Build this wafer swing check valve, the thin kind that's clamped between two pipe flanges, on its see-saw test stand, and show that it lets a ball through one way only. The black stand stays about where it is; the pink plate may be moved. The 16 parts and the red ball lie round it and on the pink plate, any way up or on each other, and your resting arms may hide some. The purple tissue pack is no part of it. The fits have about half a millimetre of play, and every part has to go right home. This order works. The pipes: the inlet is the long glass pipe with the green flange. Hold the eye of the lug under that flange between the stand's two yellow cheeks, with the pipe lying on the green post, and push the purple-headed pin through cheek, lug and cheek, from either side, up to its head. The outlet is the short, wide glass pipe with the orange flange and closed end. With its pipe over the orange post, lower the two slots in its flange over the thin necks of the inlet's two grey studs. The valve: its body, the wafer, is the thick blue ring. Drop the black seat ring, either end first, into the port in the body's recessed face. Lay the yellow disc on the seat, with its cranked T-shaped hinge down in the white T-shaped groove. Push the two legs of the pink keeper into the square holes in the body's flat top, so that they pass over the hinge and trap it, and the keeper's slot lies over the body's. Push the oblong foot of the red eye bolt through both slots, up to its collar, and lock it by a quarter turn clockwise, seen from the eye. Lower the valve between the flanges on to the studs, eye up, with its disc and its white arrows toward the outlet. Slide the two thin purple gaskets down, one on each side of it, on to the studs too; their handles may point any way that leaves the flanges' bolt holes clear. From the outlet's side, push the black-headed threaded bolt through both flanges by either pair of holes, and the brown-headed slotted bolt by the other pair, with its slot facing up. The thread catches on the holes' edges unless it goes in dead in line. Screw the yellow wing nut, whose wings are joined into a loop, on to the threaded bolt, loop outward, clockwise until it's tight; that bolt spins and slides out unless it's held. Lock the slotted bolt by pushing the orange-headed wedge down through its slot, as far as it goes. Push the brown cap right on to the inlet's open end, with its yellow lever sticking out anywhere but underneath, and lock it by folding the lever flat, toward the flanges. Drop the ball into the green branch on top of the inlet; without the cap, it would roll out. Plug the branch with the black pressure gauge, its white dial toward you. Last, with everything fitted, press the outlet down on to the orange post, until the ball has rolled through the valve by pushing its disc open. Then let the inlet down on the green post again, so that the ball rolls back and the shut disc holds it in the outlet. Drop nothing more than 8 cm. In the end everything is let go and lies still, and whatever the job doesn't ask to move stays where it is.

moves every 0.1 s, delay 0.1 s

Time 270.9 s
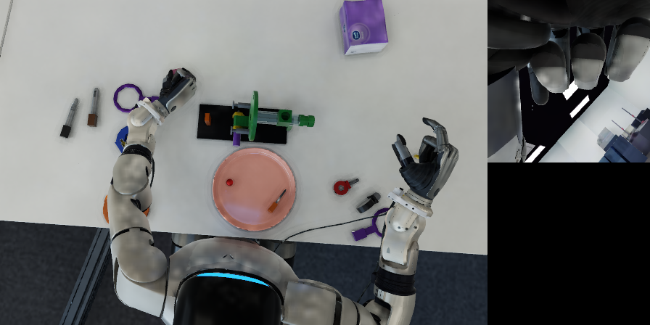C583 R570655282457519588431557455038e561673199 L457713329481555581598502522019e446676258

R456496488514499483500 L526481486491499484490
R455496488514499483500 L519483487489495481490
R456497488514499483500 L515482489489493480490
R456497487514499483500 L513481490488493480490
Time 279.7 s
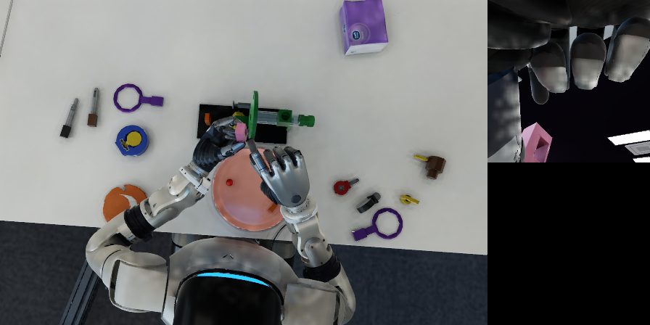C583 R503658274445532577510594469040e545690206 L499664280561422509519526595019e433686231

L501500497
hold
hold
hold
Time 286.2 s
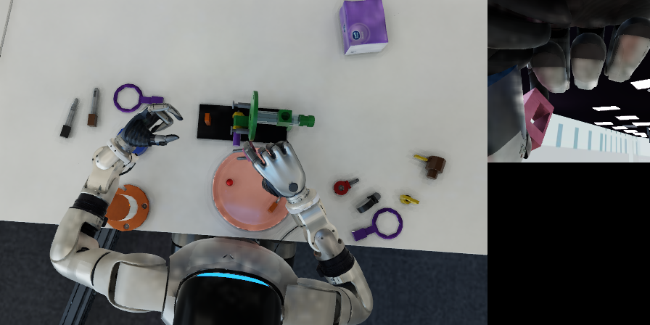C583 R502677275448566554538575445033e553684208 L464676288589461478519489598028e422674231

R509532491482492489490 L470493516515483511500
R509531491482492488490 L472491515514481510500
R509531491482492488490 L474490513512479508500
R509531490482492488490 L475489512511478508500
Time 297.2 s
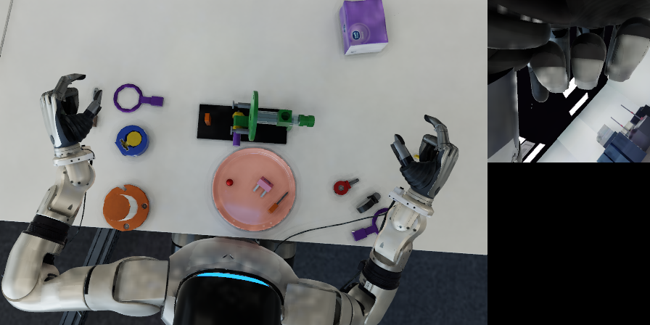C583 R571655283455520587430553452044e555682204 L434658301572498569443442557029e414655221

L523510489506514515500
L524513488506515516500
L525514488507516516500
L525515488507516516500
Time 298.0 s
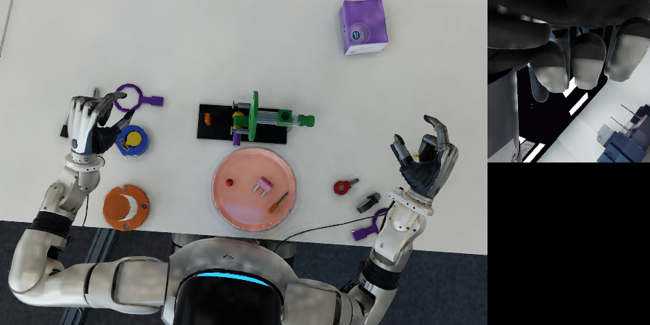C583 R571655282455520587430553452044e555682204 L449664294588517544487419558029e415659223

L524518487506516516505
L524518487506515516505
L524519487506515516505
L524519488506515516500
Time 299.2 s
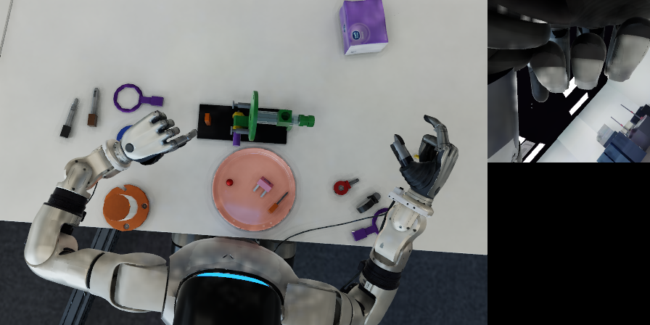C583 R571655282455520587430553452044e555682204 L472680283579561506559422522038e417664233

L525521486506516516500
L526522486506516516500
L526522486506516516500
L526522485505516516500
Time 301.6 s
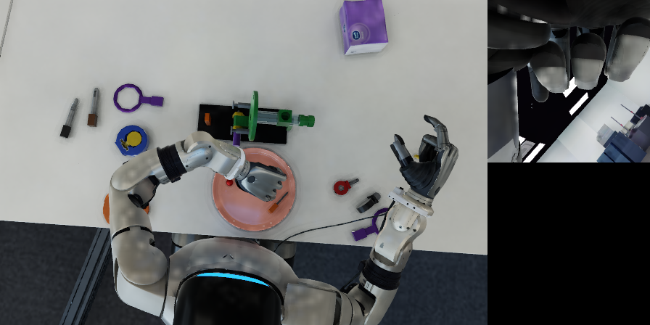C583 R571655282455520587430553452044e555682204 L509713265502600502579500439042e449673261

L504500498
L504499497
L504498497
L504498497
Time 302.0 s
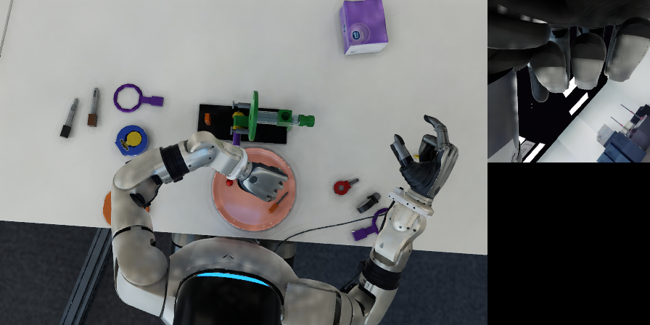C583 R571655282455520587430553452045e555682204 L510713265500600503579501439042e450673261

L504498497
L503498497
L502498498
L502498498
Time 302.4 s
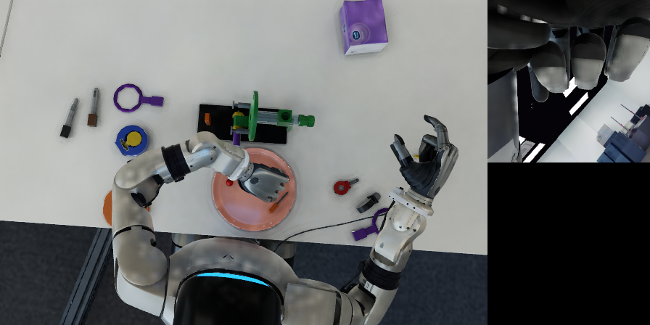C583 R571655282455520587430553452045e555682204 L510713265500600503578502438042e450673262

hold
hold
hold
hold
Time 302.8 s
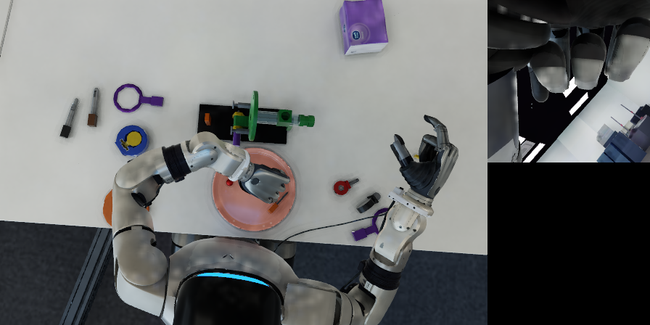C583 R571655282455520587430553452045e555682204 L511713265501600503578501437042e450673262

L500505501
L500509501
L499512502501501500500
L498511501
L499511501
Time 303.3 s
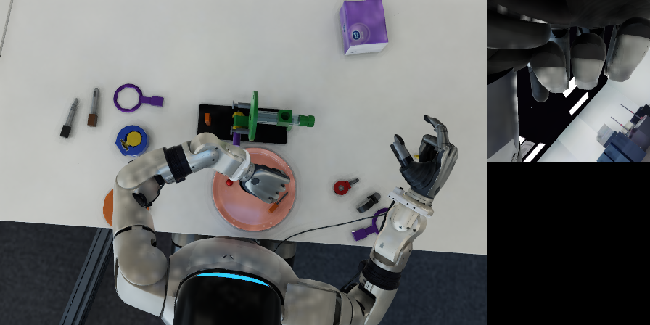C583 R571655282455520587430553452045e555682204 L511715265501600503578501437042e451673261

L499511501
L499511501
L498510501
L499507500
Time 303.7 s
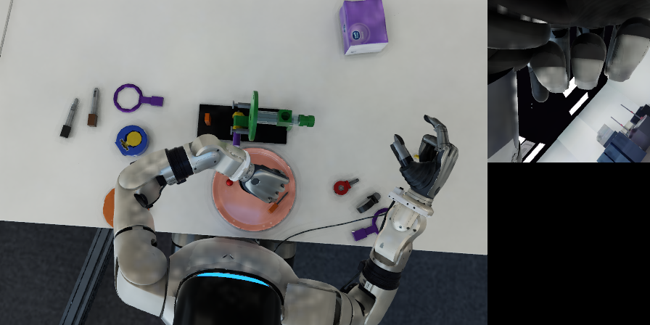C583 R571655282455520587430553452045e555682204 L511718265501600504577501437042e451674261

L499504500
L499503500500499500460
L498503500500499500460
L498502500500500500471
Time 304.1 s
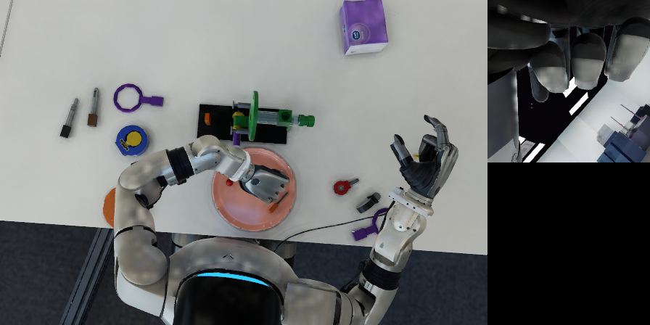C583 R571655282455520587430553452045e555682204 L511719265502600504577501437032e451675261

L498502501500500501471
L498502501500500501471
L498502501
L498502500
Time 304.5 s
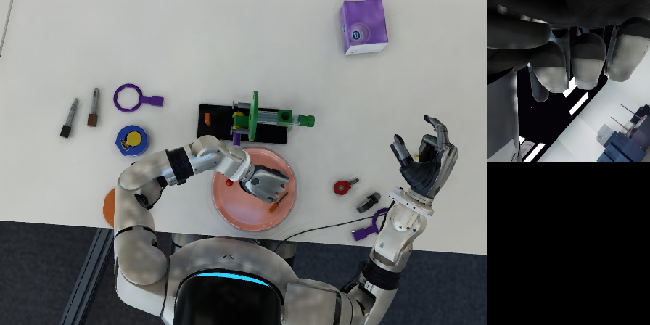C583 R571655282455520587430553452045e555682204 L511719265502600503577500437032e451674261

L498502500
L498502500
L498502500
L498501500
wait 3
R489503495499492499500 L499486500
R477505490498484499500 L498471500500499499490
R468505486498478499500 L491465500497493493490
R466502485499477499500 L489463500495487486490
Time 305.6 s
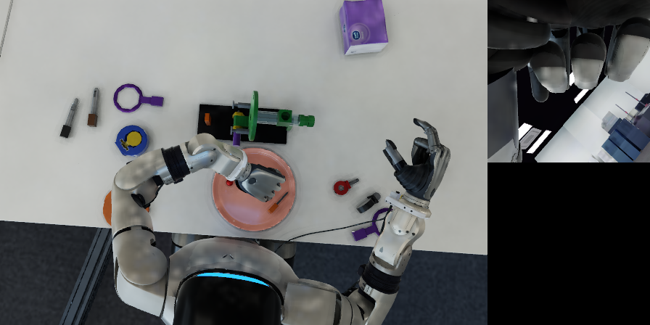C583 R567657281446522581436552443045e555681201 L508716266498600504579504439032e448673260

R465501484499476498500 L484470502494483484490
R465501484499476498500 L486472503495482482490
R466502484499476499500 L486476504495482483490
R466503484498476499500 L486477504496482483490
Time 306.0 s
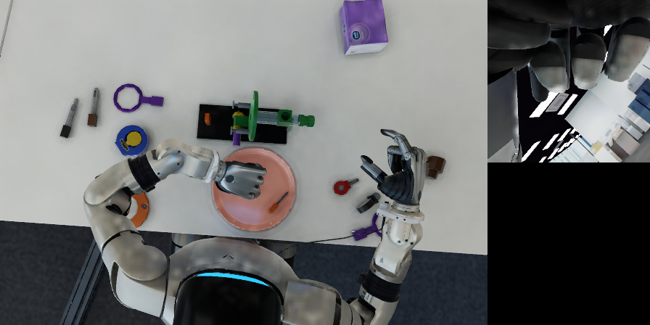C583 R554659275424526560458551425045e555680197 L498709266511599497591489460032e434673252

R465505484498476500500 L486478505496481484490
R466506484497477500500 L484479506496480484490
R466506484497477500500 L484480507496480485490
R466505484497476500500 L483481508497480486490
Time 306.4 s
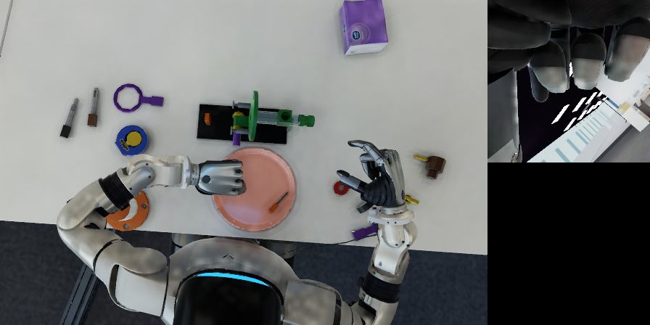C583 R543660271413529539478549415045e555680197 L490707265523597495595477481032e425671243

R466505484498476500500 L483482509497479487490
R466505484498476500500 L482483509497479487490
R466505484498476500500 L482484509497479488490
R466505484497476500500 L481485510496478489490
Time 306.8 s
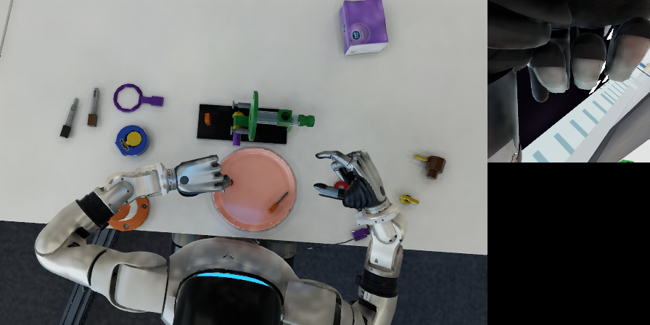C583 R532662266406531513503546411045e556679198 L482705266533594495594467507032e419667233

R466505483497476500500 L481486510496478490490
R466505483497476500500 L480487511496478490490
R465505483497476500500 L480488511497478491490
R465505483496476500500 L479489511497477492490
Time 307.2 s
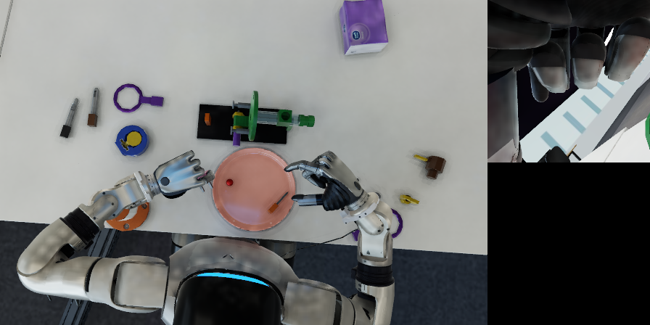C583 R518665260407533482532543415045e557680203 L473703267542591498585462536032e415660225

R465506483496476500500 L478490510497477492490
R466507484495476500500 L478491511497477493490
R466507484496477500500 L477493511496477494490
R466508484496477500500 L477494511496477494490
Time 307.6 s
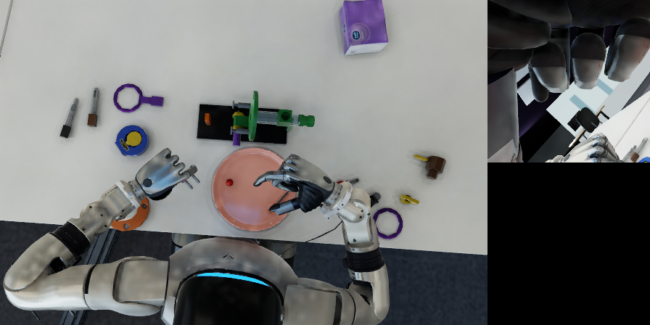C583 R508666256415533458552540425045e557681209 L465703268546589501572462557032e414655220

R465508483496477499500 L476495510496477495490
R465508483495476499500 L476495511496477495490
R477507489496484499500 L475497511496477496490
R489504495497492500500 L474498510495477496490
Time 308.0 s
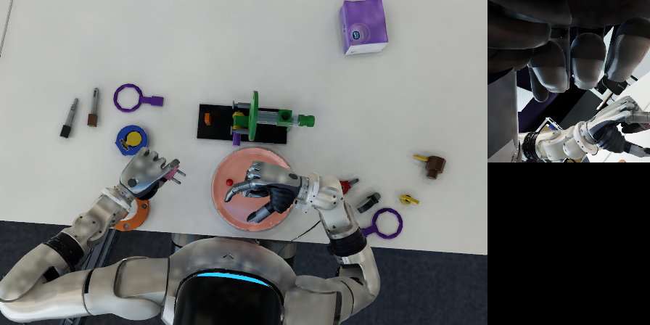C583 R495668250431531434572537442045e554684217 L456703269548587507550466579032e414652216

R497502498 L474500509495477497490
L473501509494477497490
L473502509494477498490
L472504507494477498490
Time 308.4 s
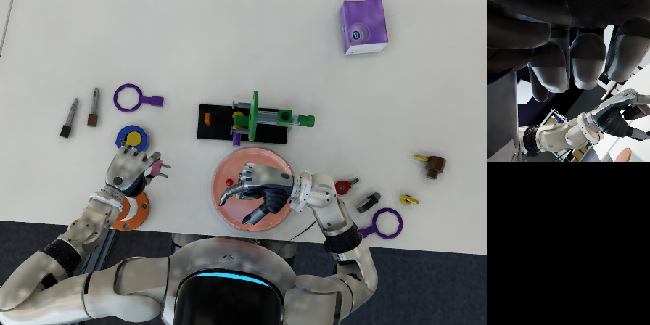C583 R495669250432531433573536442045e554684218 L449704271548587511530471591032e414651214

L471506507494476499490
L471507506493476499490
L470508506493476499490
L470508506493477499490
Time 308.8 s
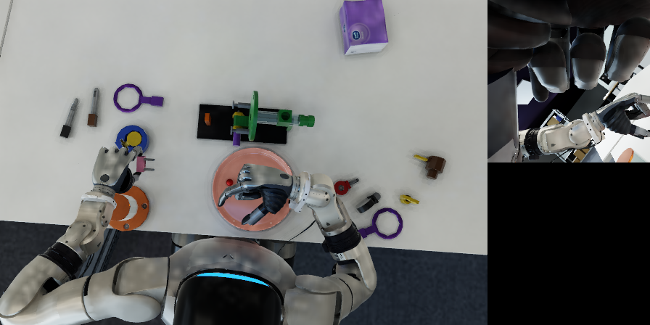C583 R494668250432530433573536443045e553684218 L439707273546588516501481598032e415654212

L468510506493477500490
L467511505492476500490
L467514503492476500490
L469516501492477500490
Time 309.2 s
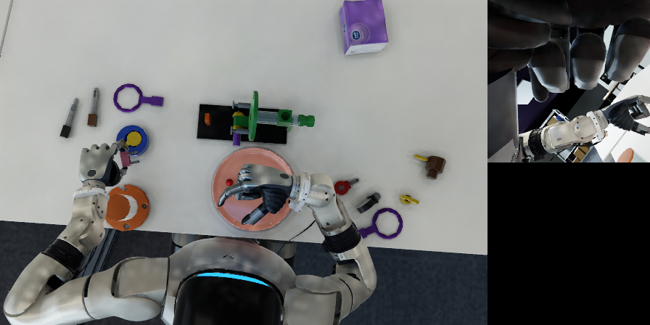C583 R494668250432530433573536443045e553684218 L431710275542588520478489597032e415657212

L477512500494484501490
L480511499495486501490
L482510499496487501490
L482510500496487501490
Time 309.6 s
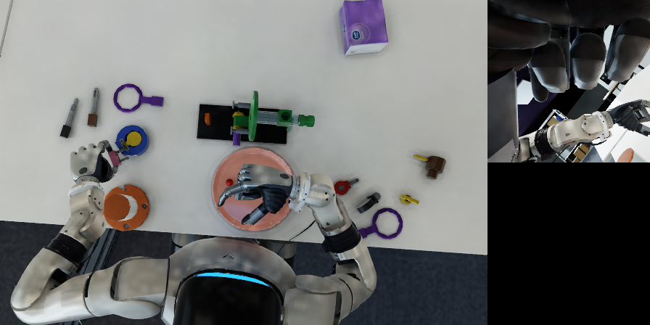C583 R494668250432530433573536443045e553684218 L423714276539590522459496591032e415660214

L484509499496489501490
L487507499497492501490
L490507500498493501490
L493507502499494501490
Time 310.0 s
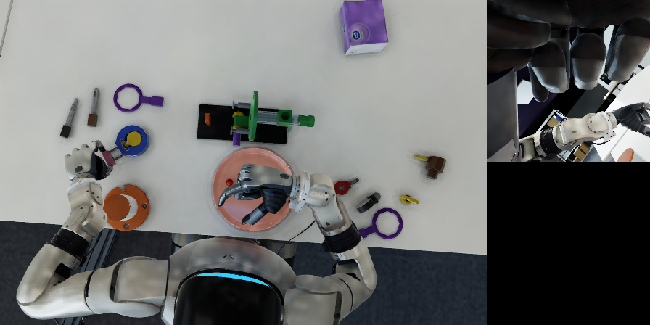C583 R494668250432530433573536443045e553684218 L420717276537590522450499587032e416663216

L494507503498493501490
L494507502498493502490
L493506501498494502490
L495505498499496501490
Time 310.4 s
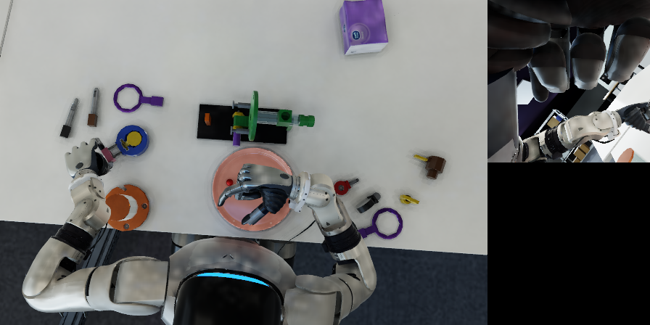C583 R494668250432530433573536443045e553684218 L420718279536590523446500584032e417665218

L495505496498498501490
L496504496
L496504496
L496503496
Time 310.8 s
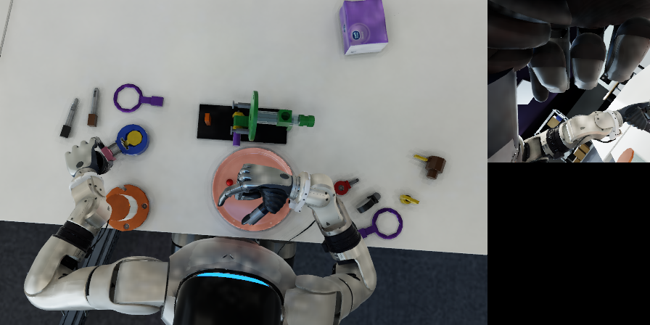C583 R494668250432530433573536443045e553684218 L419718279536590523445500584032e417666218

L496503496
L497502496
L497502497
L498501499
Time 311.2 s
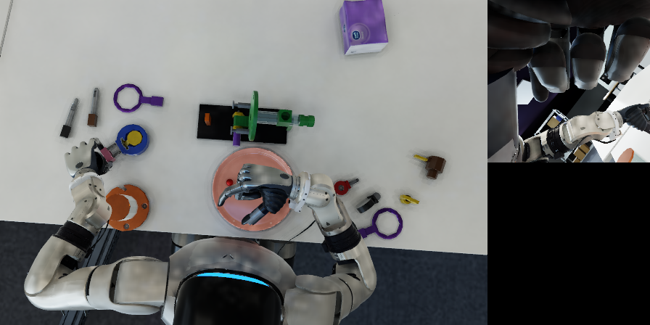C583 R494668250432530433573536443045e553684218 L418719277535591522444502583032e417666218

L500497504
L501497504
L501497504
L501497503
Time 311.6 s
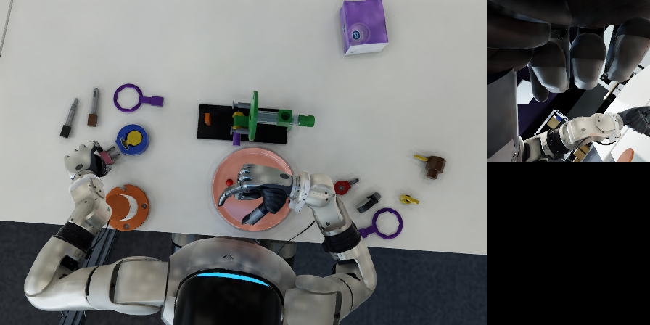C583 R494668250432530433573536443045e553684218 L418720277534592521444502583032e417666218

L500497502
L500498502
hold
hold
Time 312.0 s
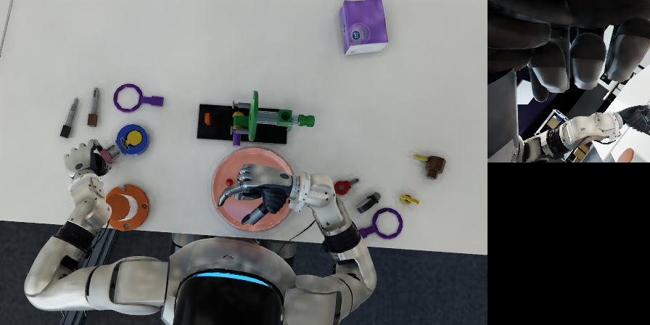C583 R494668250432530433573536443045e553684218 L418719278534591522444501583032e417666218

hold
L501501501501503500490
L503502503502506500490
L503502503503506500490
L503503502502504499490
L504503501502502498490
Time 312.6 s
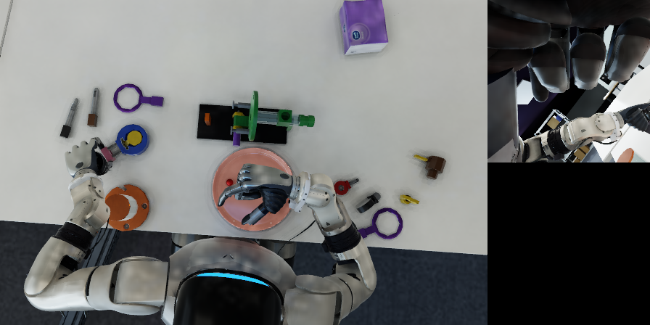C583 R494668250432530433573536443045e553684218 L419719279536591523448498586032e417666218

L505503501501500496490
L505503501501500496490
L504502501501500496490
L504501501501500497490
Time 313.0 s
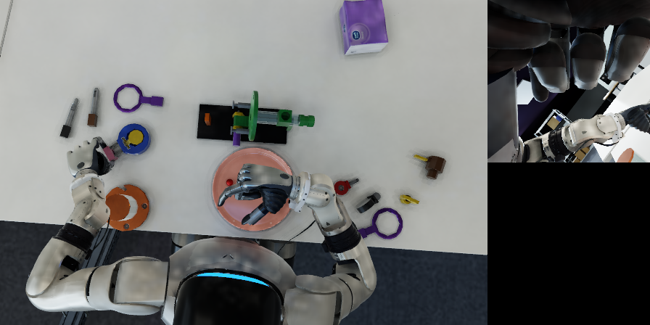C583 R494668250432530433573536443045e553684218 L420720279538589524449498586032e417667218

L503501501
hold
hold
hold
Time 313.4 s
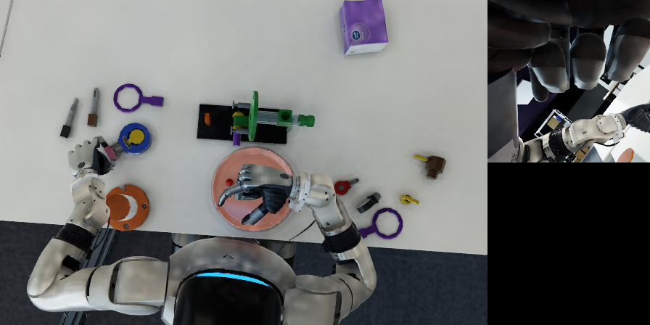C583 R494668250433530433573536443045e553684218 L420720280539588525449498586032e417667218

hold
L500500499498499503490
L499499498496499507490
L498498497495499510490
L496497497494500512490
L497499497496500508490
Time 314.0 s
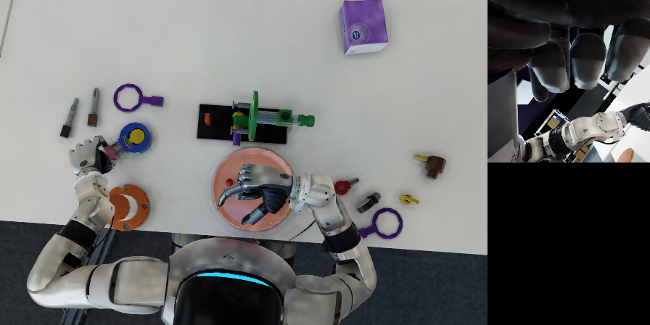C583 R494668250433530433573536443045e553684218 L420720280533591523448497585032e417667219

L498500497497500505490
L499501497
hold
hold
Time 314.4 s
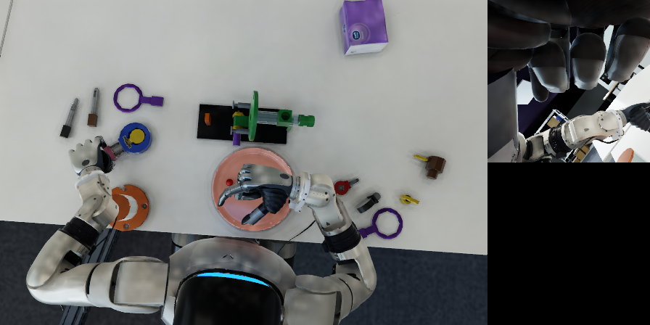C583 R494668250433530433573536443045e553684218 L420720279529594520448497585032e417667221

hold
hold
L500499501500501500490
L500499502500502500490
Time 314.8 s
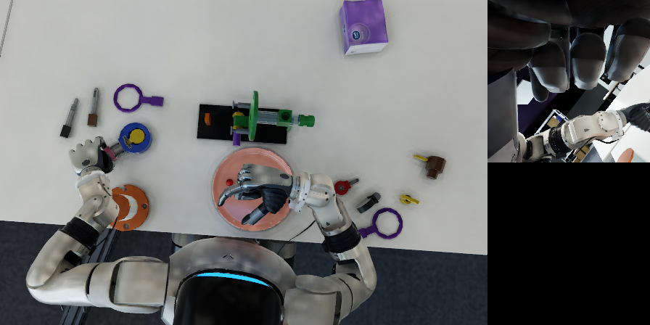C583 R494668250433530433573536443045e553684218 L420720279528594520448497586032e417667221

L500499502
L500499502
hold
L500499501
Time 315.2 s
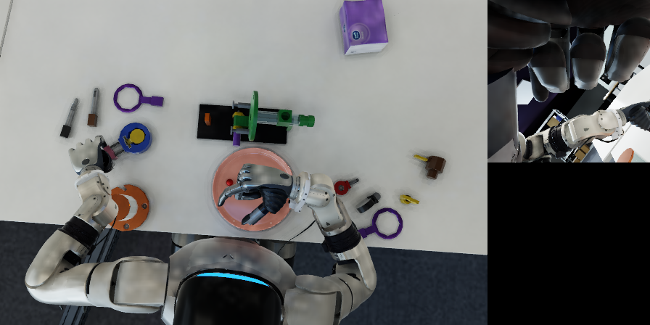C583 R494668250433530433573536443045e553684218 L420719280529594520450497586032e417666221

L501500500
L502501500
L501501500501500499490
L501501501
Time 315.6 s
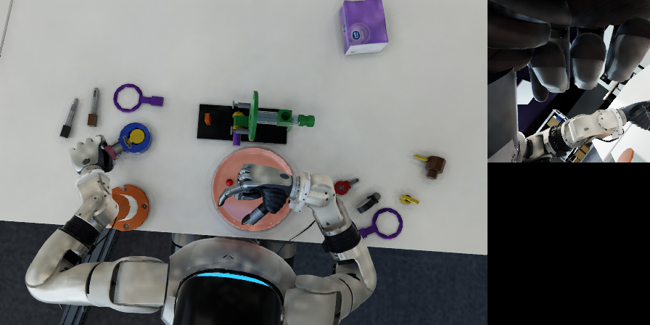C583 R494668250433530433573536443045e553684218 L421719280528594519450497587032e417666221

hold
L500499502502499498490
L501499502502500498490
L501500501502500497490
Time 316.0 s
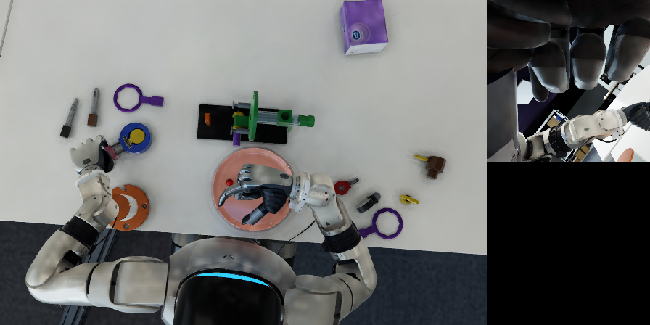C583 R494668250433530433573536443045e553684218 L421719280529594520450497587032e417666221

L502501501502499497490
L502501502502499496490
L502501502502499496490
L502501502502499496490
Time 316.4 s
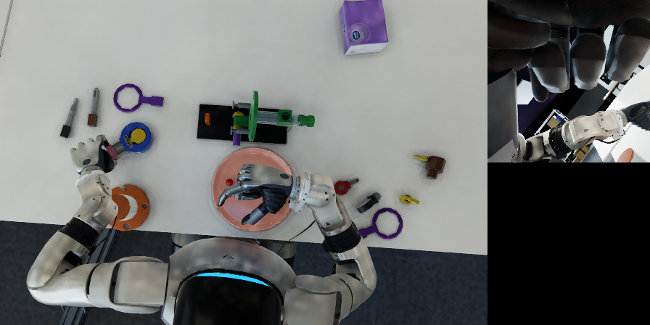C583 R494668250433530433573536443045e553684218 L421720280532592521450497587032e417667220

L501501501502499497490
hold
hold
hold
